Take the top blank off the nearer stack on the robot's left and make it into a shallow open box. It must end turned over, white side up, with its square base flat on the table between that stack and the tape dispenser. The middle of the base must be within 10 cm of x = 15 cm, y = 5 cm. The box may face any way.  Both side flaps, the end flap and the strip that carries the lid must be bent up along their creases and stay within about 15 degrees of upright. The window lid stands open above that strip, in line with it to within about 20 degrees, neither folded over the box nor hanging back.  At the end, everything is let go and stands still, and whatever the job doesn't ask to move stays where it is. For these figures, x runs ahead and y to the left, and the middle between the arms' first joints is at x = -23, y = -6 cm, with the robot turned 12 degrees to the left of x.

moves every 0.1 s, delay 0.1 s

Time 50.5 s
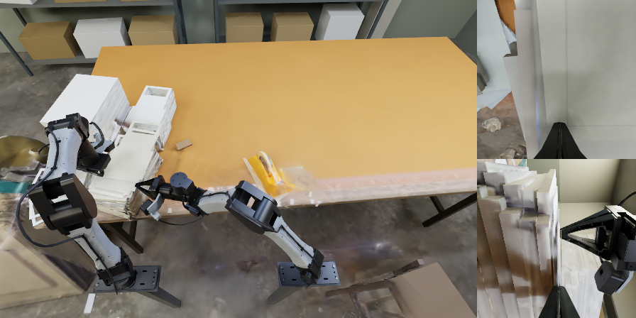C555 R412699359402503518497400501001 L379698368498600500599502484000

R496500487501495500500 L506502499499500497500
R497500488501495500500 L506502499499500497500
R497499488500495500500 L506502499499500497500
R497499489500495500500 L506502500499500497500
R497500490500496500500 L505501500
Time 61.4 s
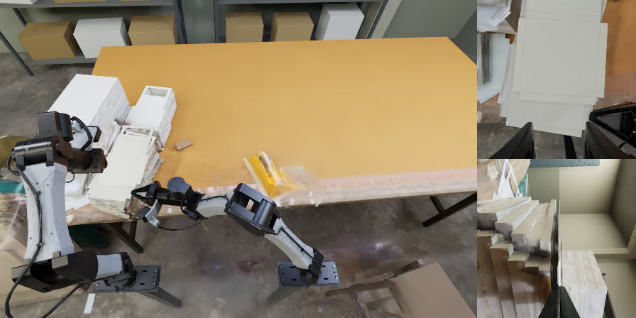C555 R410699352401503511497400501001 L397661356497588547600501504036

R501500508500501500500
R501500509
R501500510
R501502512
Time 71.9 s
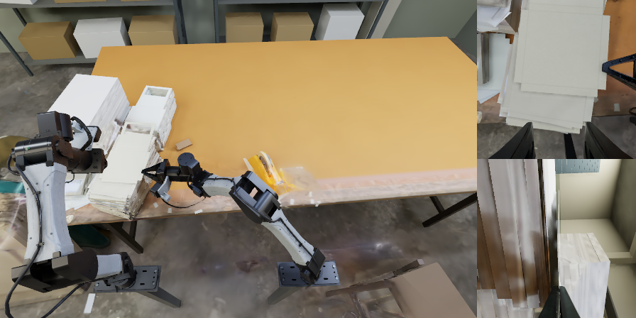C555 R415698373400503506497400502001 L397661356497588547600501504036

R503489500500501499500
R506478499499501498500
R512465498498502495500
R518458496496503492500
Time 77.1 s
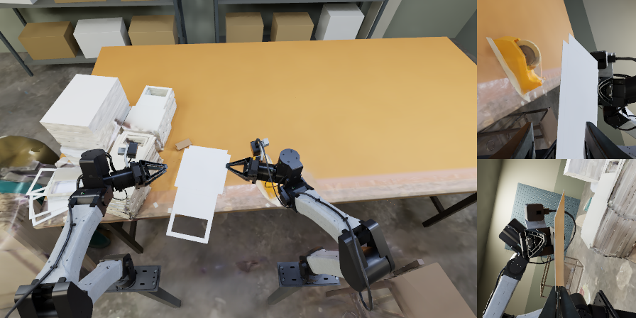C555 R493663358402500518505596528001 L446665357587519546534409474036

R500506499 L510497504504503491500
R500508500 L508496505505502491500
R500509501 L508496505505502492500
R500507502 L508499505504502492500
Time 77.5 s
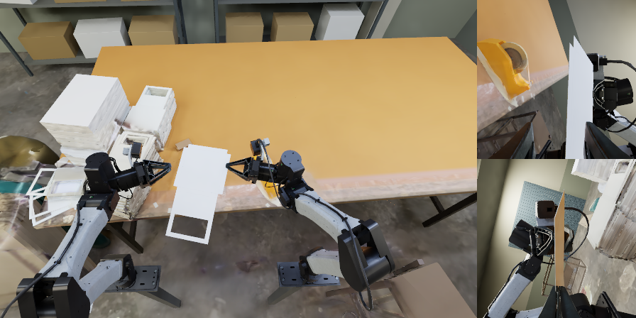C555 R494662357401497516502595531001 L449666358589510545525408472036

R500506502 L505497504504501494500
R500504501 L503496502504501497500
R500502501 L501496501503500498500
L501498501
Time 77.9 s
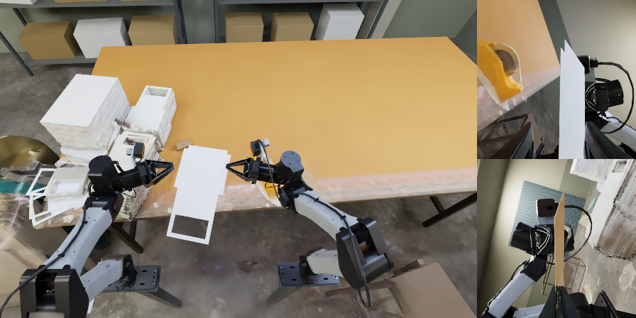C555 R494663357401497516502595530001 L450666359590505544520407470036

hold
hold
L500503501
L500503501
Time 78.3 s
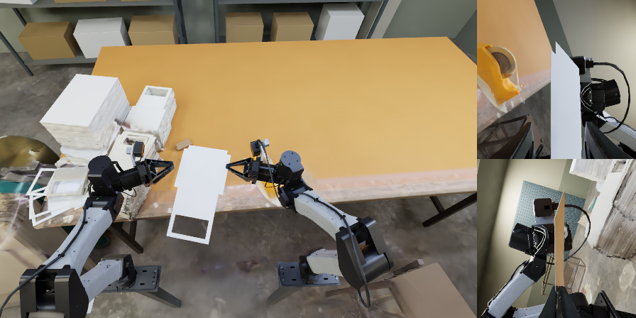C555 R494664357401497516502595530001 L451665359590504544519407468036

L500503500
hold
hold
hold
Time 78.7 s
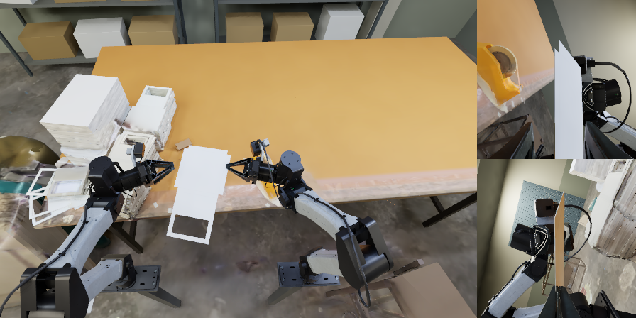C555 R494664358401497516502595530001 L451665359590504544519407468036

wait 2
L502500501500502494500
L504501502498504488500
L508501504498506485500
L511493503500507485500
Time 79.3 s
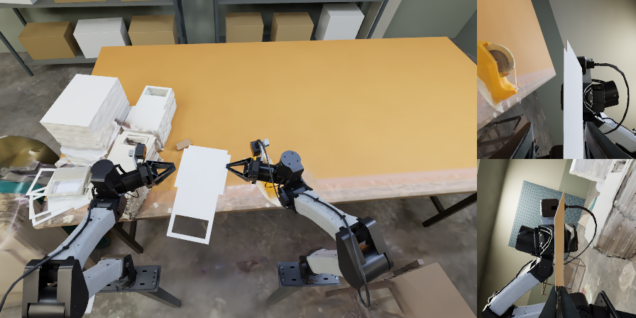C555 R494664358401497516502595530001 L451669360590500543513405472036

L510483500504506487500
L509479499507503491500
L507482499506501495500
L508487501504500497500
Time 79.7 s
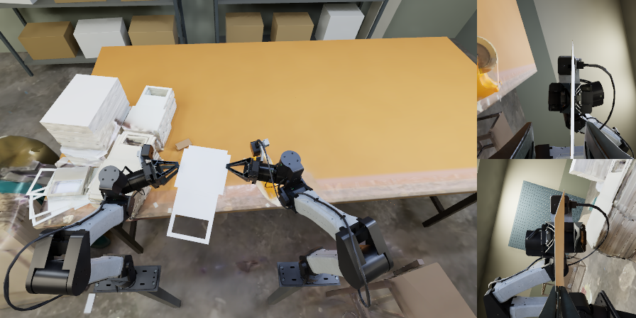C555 R494664358401497516502595530001 L455668361592490537500404473036

L506492504
L505494506
L504494508
L502494508
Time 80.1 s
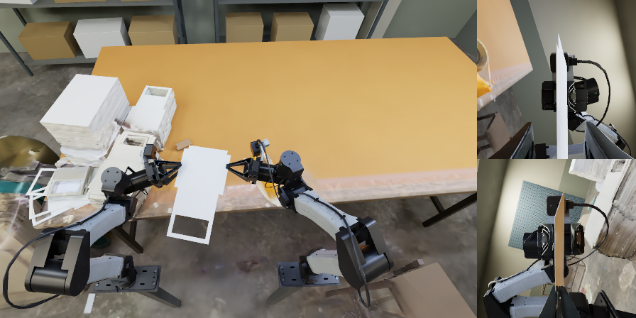C555 R494664358401497516502596530001 L458667360593488536499404471036

L500494507
L499494507
L499494507
L499494506
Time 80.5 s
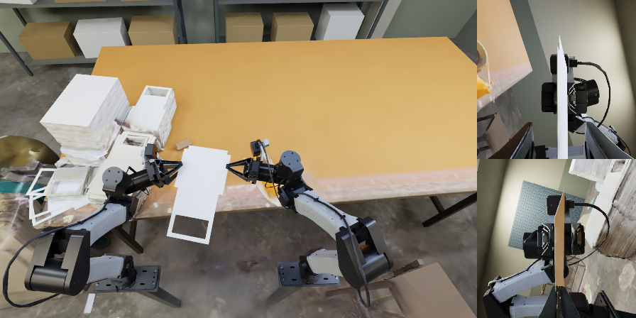C555 R494664358401497516502595530001 L458666360592488536498404471036

L500497504
L500500502
hold
hold
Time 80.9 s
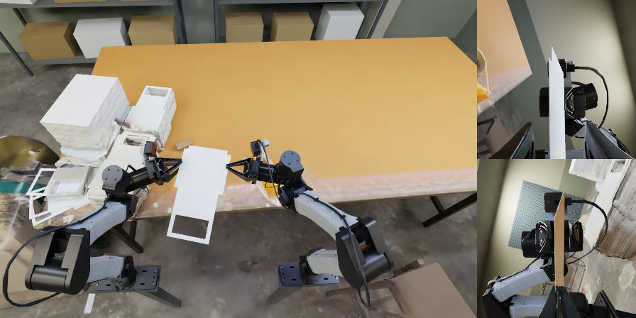C555 R494664358401497516502595530001 L458665362592487537498405470036

hold
hold
hold
hold
L499500500501500500490
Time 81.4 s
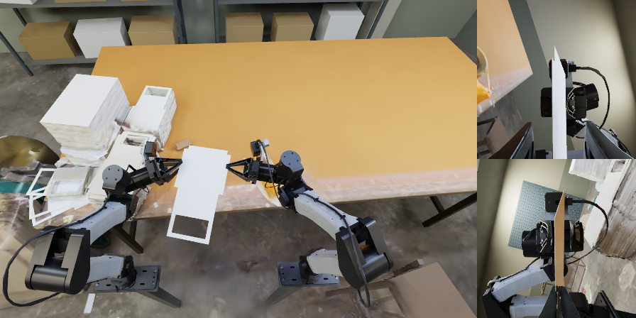C555 R494664358401497516502595530001 L458665362592487538499404470036

L498501500501500500490
L498501500501501500468
L498499499501501500474
L499498498501501500491
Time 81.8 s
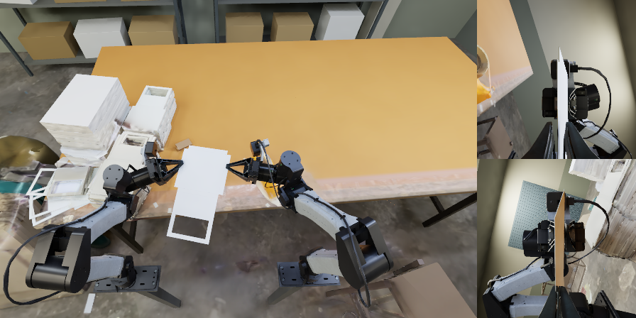C555 R494664358401497516502596530001 L458666362592488538499404471005

L499498498
L499498498
L499498498
R498491497499502493500 L499497498502498508500
R496484495497504486500 L499497498504495515500
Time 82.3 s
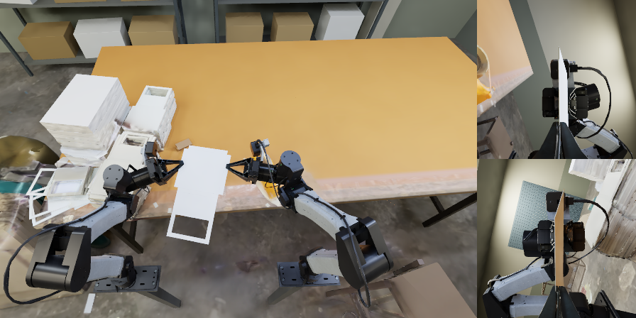C555 R494664358401498516503596529001 L458666362592488538499404471001

R495476492497506481500 L500497498505493522500
R494478490495509478500 L501505498504493525500
R493493493490511475500 L501518500501492528500
R492501495487512473500 L502529500498491529500
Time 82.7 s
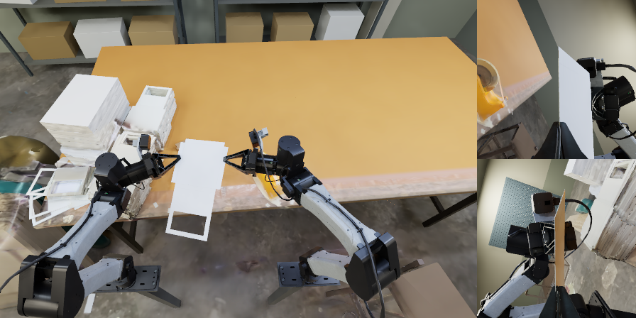C555 R491651356403511520517593533001 L457658362590498544517409462001

R491502494487511472500 L503529497498491530500
R489500495489511473500 L503525496499491531500
R488499495490510474500 L502521495500491531500
R487499494491510474500 L501519494501492530500
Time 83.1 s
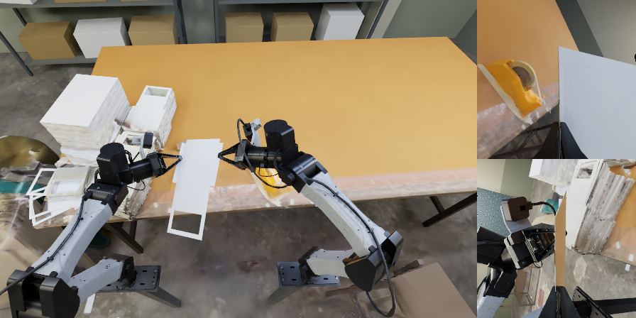C555 R488645355411536528543587524001 L457661363582521553544418463001

R485499495491510475500 L500516493501492529500
R483498495492509475500 L500514493501492529500
R490503495493507482500 L500512493500495521500
R496509496495505489500 L500512493499498513500
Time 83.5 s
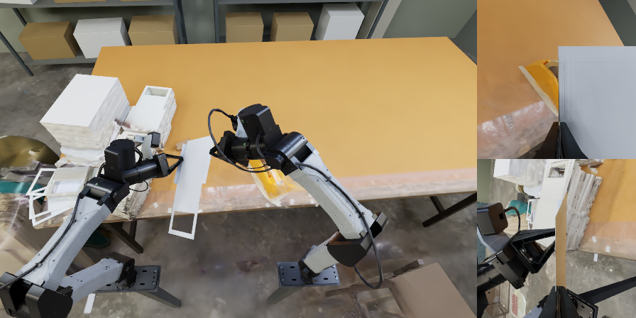C555 R482640354425557532564575516001 L458662363568539562568435466001

R501514497496503494500 L501513494497501507516
R501512498496502496500 L501510495498501505516
R500510498497502497500 L501509496498501504512
R499509498497501498500 L501506497499501503500
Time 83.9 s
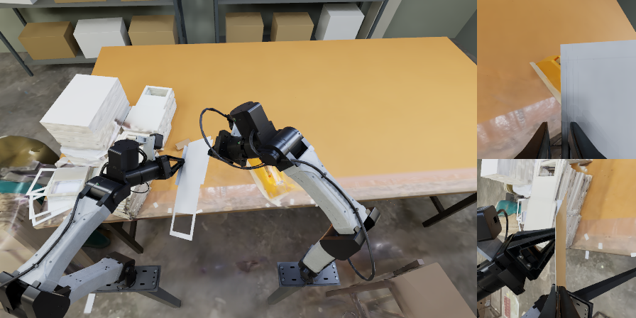C555 R482640353428562533568572513001 L458663362565544562572439468016

R498507498498501498500 L500504498
R499507499 L500503499
R499506499 L493497493
R500504500 L486491487
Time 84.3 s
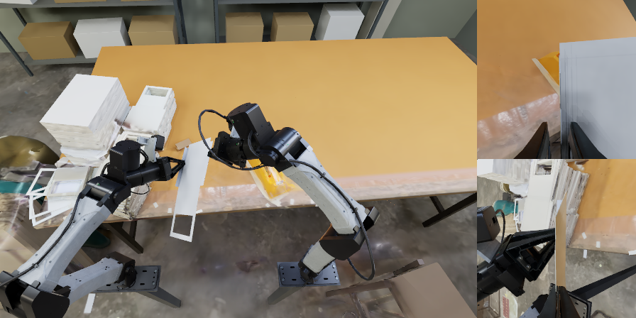C555 R482642353430563533569571512001 L458665361564546561574441467016

R502507499506497499500 L488487493495497497500
R504511499513493499500 L494484501491494493500
R506511498520489499500 L501485507486493490500
R507496498527487503500 L503492508482491489500
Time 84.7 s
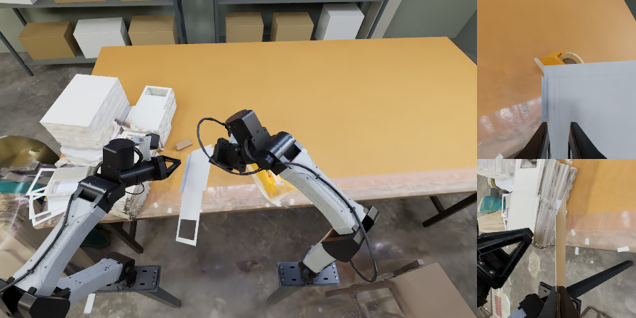C555 R483651352433568531573567513001 L456661360563547561574439471016

R505485500532485506500 L502494505480490488521
R505483502534485506500 L502492503480489487521
R503485504534485505500 L502491500480489487511
R503488504533485505500 L503492498479489487500
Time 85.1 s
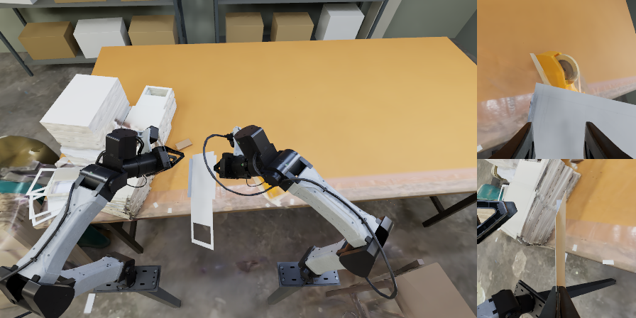C555 R486656350429561534570561536001 L457658363562551559569429489036

R503489504533485504500 L503494495479488487500
R504488504533486505500 L504495493478488487500
R504486503533485505500 L506497491478488488500
R504485502533485505500 L505498491479488488500
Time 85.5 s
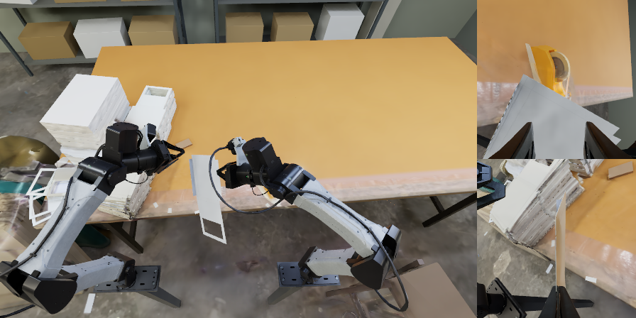C555 R488662350425554538565549558001 L458655362562554556561421508036

R503486501533484505500 L505500489479488488500
R503486500532484505500 L505501488478487488500
R503487499532484505500 L506501488478487488500
R503487499533484505500 L506501488479487488500
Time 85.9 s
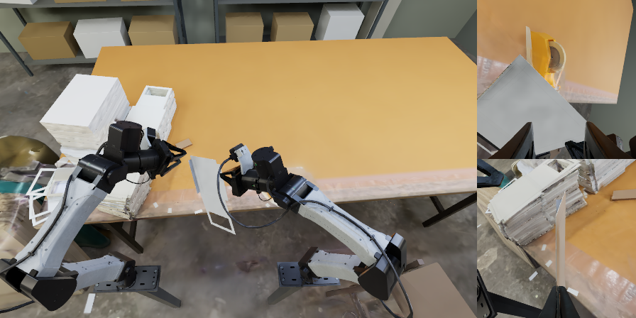C555 R490667351420546539556533576001 L460654359563557552551419528036

R503487498533483504500 L506504488479487489500
R503486497533483504500 L506505488479487489500
R501481497527487505500 L503503492484490491500
R501482496525487505500 L503503494485490492500
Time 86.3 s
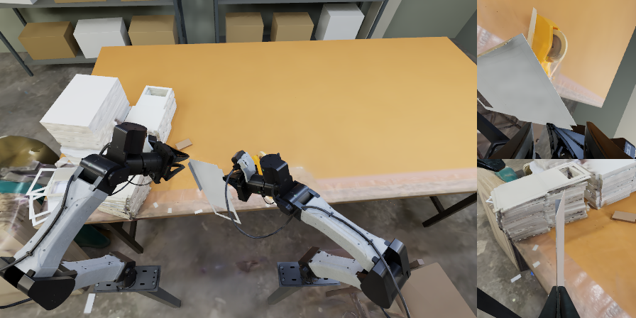C555 R492671351416538538546515588001 L463654356564560548540421547036

R502481496524488505500 L503503494486490492500
R503485497524489504500 L504503493487491492500
R502484497519491504500 L502502495490493494500
R502484496518491504500 L501503495490493495500
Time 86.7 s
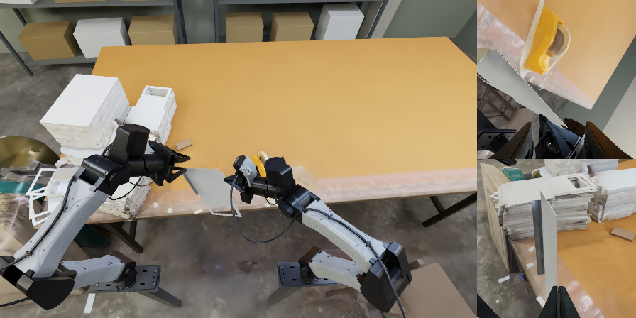C555 R493672350412532535537501593001 L464655354564561546531424557036

R503484497518491505500 L502505495489493495500
R504489496519491504500 L503506494488493494500
R503490496519491504500 L503506494489493494500
R502485495516493504500 L501505495491495495500
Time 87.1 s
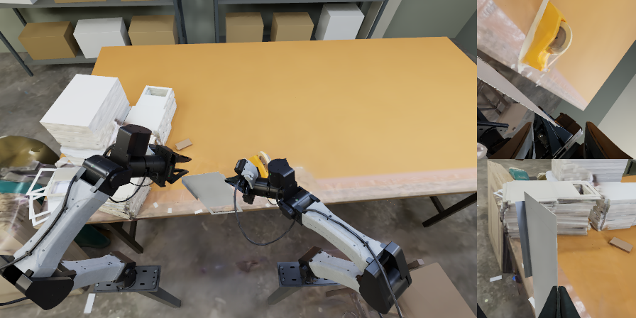C555 R493674350410528533531491595001 L465655353565562545525427564036

R501482496513495504500 L500505496493496497500
R501480497510496504500 L499506497495497498500
R501482497508497504500 L499506497496498498500
R502483498507497504500 L499505497496498499500
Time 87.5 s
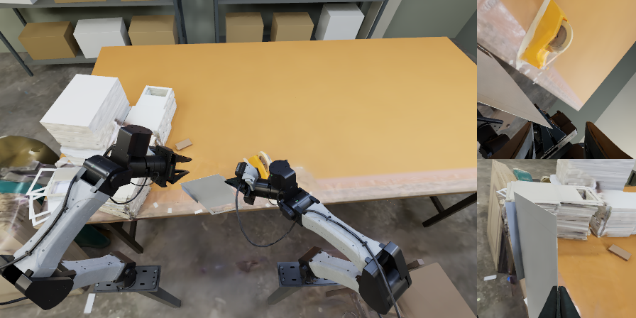C555 R493674350409526531528485595001 L466655353565562545521429567036

R502483498507498504500 L499506497496499499500
R502485499506498503500 L500504498497499499500
R500490499504499502500 L500504498
R500496500 L500502498
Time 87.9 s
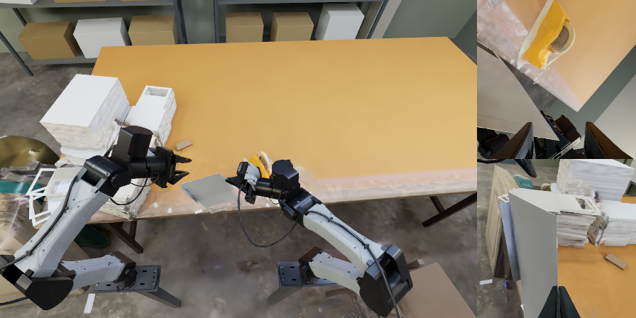C555 R494671349407522531527481595001 L465656353565562544520431569036

R500498501
hold
hold
hold
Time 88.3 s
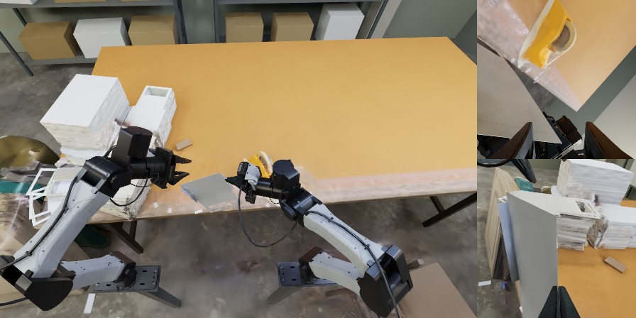C555 R494670349407521530526480594001 L465656352565562544519431570036

hold
R499499500500507501500 L500499501499500501500
R499499499500514502500 L500498501497500501500
R499499498500520503500 L500497502496499502500
R500503499499523504500 L501494503496499501500
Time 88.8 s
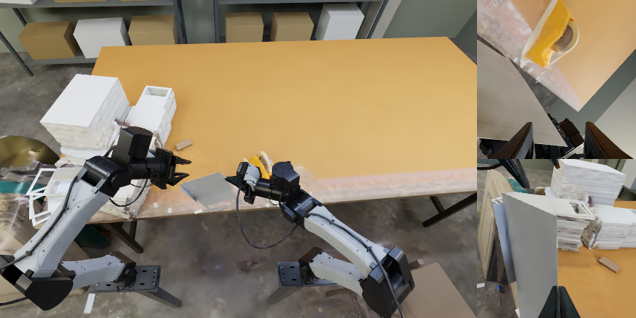C555 R493669348409519536532479592001 L465657352564564542520433571036

R502506505498527503500 L500493503496499501500
R504507509497529503500 L499495502495498501500
R506506510498530504500 L500496502495499502500
R508505510499531505500 L500498502495499502500
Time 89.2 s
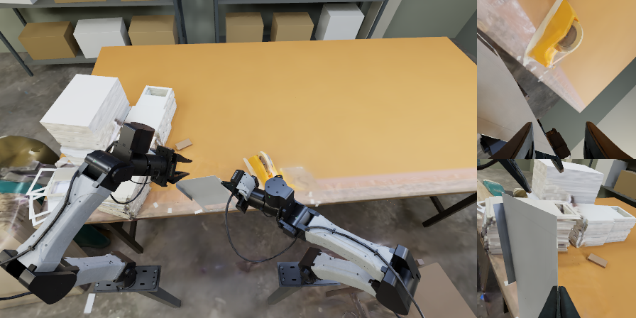C555 R490669345416517551548479585001 L466656352563566540520436574036

R510504510499531505500 L500499502495499502500
R510503510499531505500 L500500501495498502500
R510505511499525504500 L499499501496498501500
R510505511499518503500 L499498502
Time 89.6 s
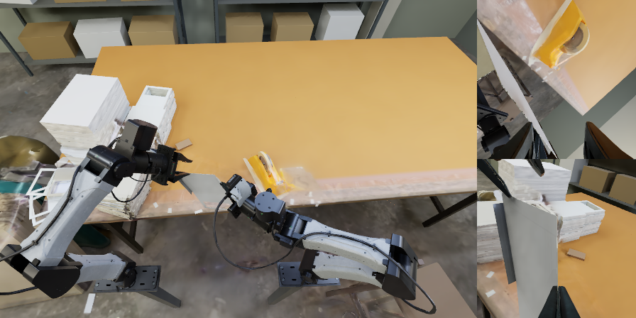C555 R490669345429514569566480572001 L466656352562570537521441578036

R510503510499512503500 L499498502
R507503506499508502500 L500497503
R504504503499505501500 L501496503
R502505502498503501500 L501497503
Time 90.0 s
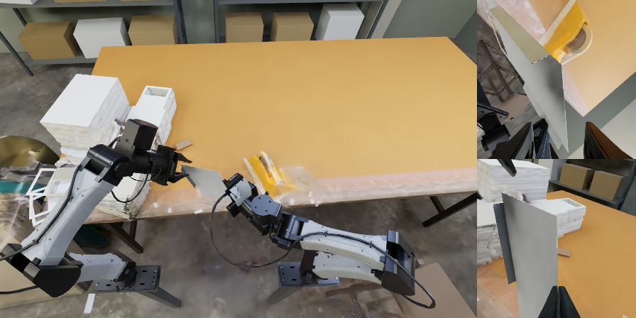C555 R492668347437513576574481564001 L466657352561570536520442579036

R501505500 L500498502
R500506499
R499505499
R499504499
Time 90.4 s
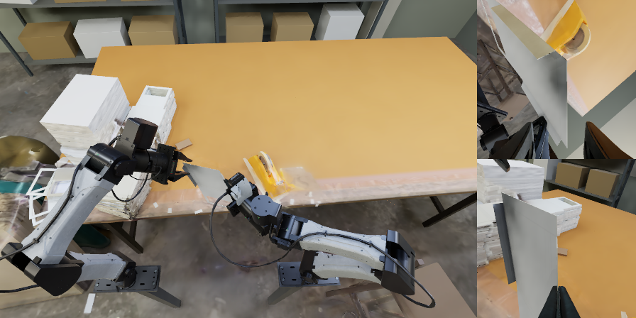C555 R493669348439513578576482563001 L466656352562570536520442579036

hold
hold
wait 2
L500501503493501502500
L500501506487501504500
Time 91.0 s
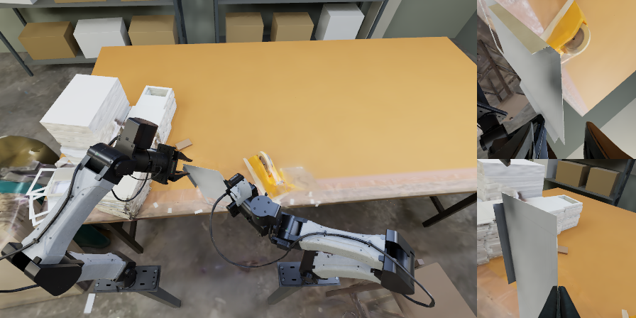C555 R493670348439514578576482563001 L466656352561570536520442579036

L502504507481502506500
L503510502477504507500
L503515495476505507500
L503516491479505506500
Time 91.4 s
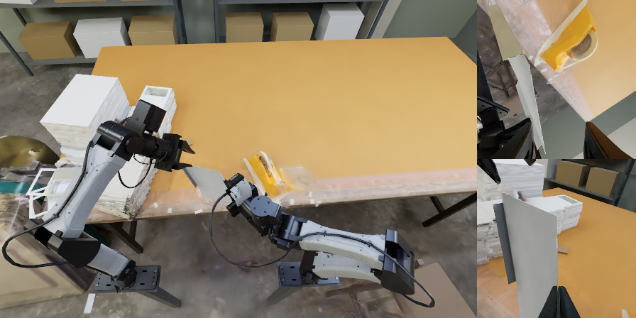C555 R493670348439514578576482563001 L468655359558578525522456587036

L502516487482504505500
L501512487486503503500
L502510489490503502500
L503509491493503500500
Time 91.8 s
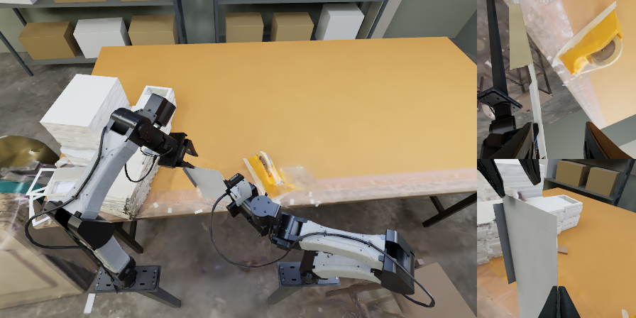C555 R493670348439514578576482563001 L469659359554583512525470592036

L505510492495502500500
L506510493496502500500
L504510494497502500500
L504506495498502499500
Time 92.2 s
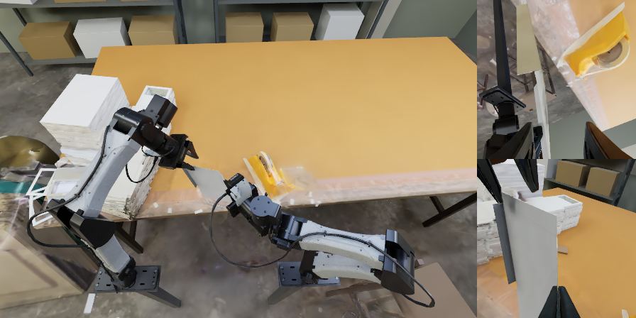C555 R493670348439514578576482563001 L469661358553584509526473593036

L503504495
L503503495
L503503494
L502502494
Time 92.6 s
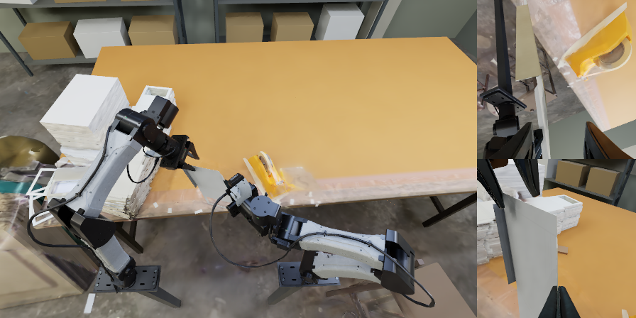C555 R493670348439514578576482563001 L469662358553584508526474593036

L502499495
L501497497
L500497498
L500498499
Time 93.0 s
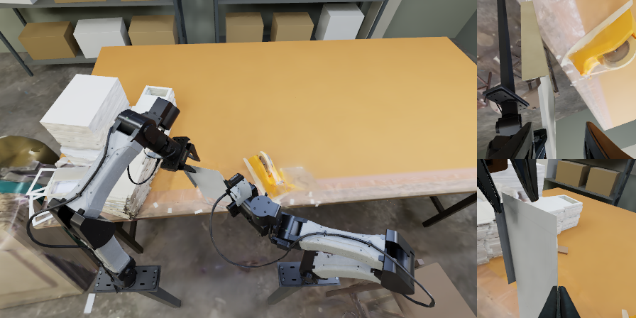C555 R493670348439514578576482563001 L470662357554584507527475593036

hold
hold
hold
L500501500499500501464
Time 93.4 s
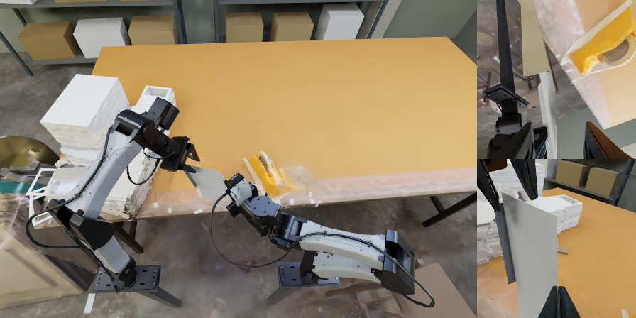C555 R493670348439514578576482563001 L470662357555584507527475593036

L500501501499500501464
L499500501500500501485
hold
hold
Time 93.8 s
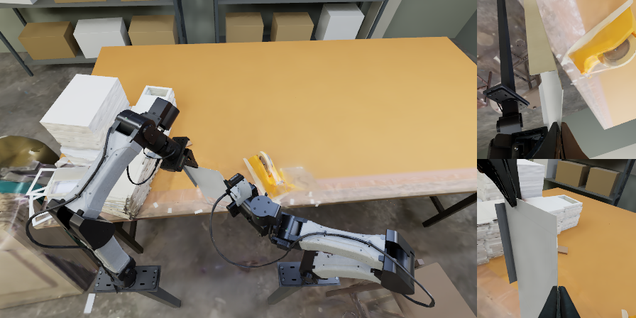C555 R493670348439514578576482563001 L470662357554584507527475593002

hold
R500500498494497502500 L500501501505498498500
R499500496487493504500 L500501501511497496500
R498500495481489507500 L500501502517496494500
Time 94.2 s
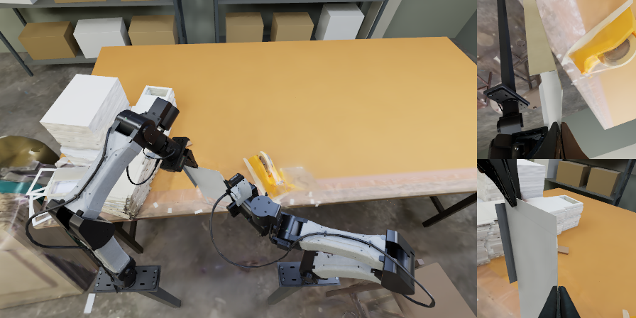C555 R493670347437515577575484564001 L470662356555583507527474593001

R497496495478487509500 L500497504521494493500
R497494495477487511500 L501495506523494492500
R497495494476488511500 L502497506522495492500
R497496494476488512500 L502497506521495492500
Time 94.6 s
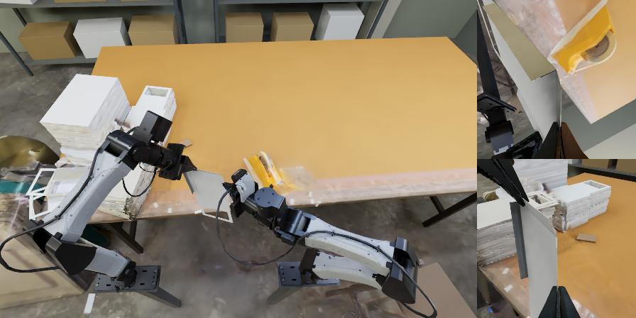C555 R492670345427523564566502575001 L469663355559577524521457588001

R497495494476488513500 L503497507522495492500
R497494494476488515500 L503496507522495492500
R497492493477488515500 L503495506523495492500
R497490493477488516500 L502494506523495492500
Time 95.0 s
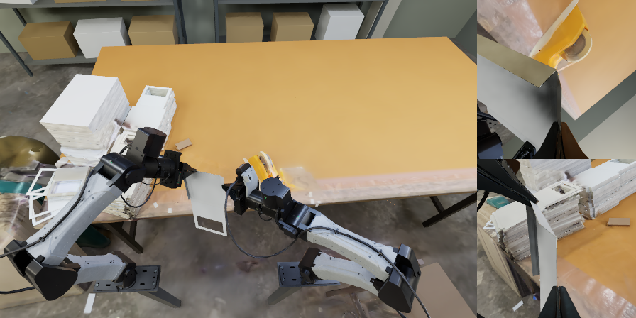C555 R491671344417527549555527579001 L469664354562567541513440579001

R497489494478489517500 L502493507523495492500
R496489495478489518500 L502493508524495492500
R495490495479489519500 L501494508524495492500
R496493497485492515500 L501495507518496495500
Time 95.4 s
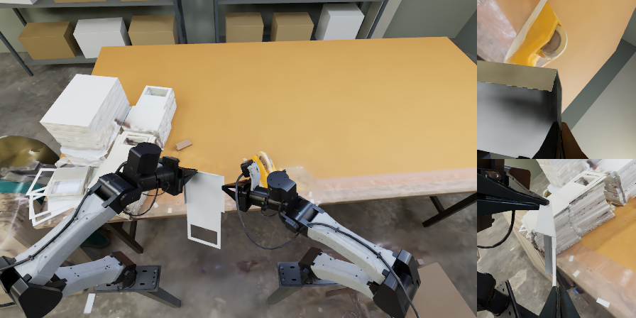C555 R491669342409523535542551575001 L470664354565553555505425566001

R496493498491495510500 L500495507512497497500
R497492500496497506500 L501493507508498498516
R497494500498498504500 L500495506507499499516
R498496500499498503500 L500496505506499499512
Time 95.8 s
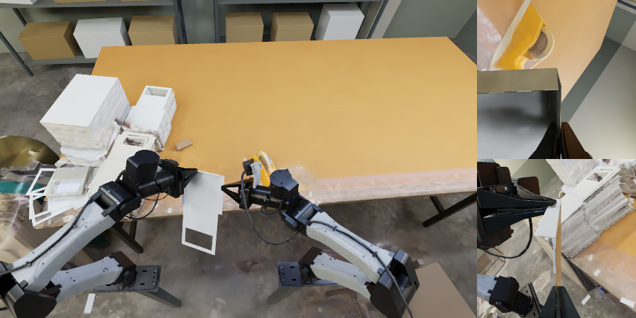C555 R491668341406518529534561571001 L470664354565546560502420560010

R499498502 L500497505505499499500
R499499502 L500497504504499499500
L500497502503500499500
L493493494
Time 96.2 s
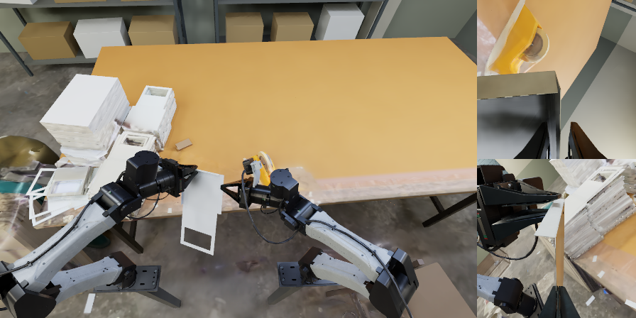C555 R490668341406517529532563571001 L470663355565544562501418557016

L485489487
R498504508494505500500 L486499481504500508500
R496508517488511500500 L490514478505500516500
R494513525483515501500 L496529477506499524500
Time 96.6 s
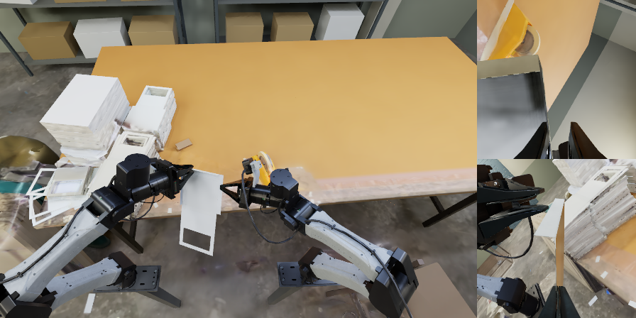C555 R490668342405517528532565569001 L467659351565540565502414551016

R493513529481518501500 L497539478505498528500
R493510530481519503500 L494539480507496530484
R492507530482520504500 L490536483509495530484
R493507531483521504500 L487534486510494530500
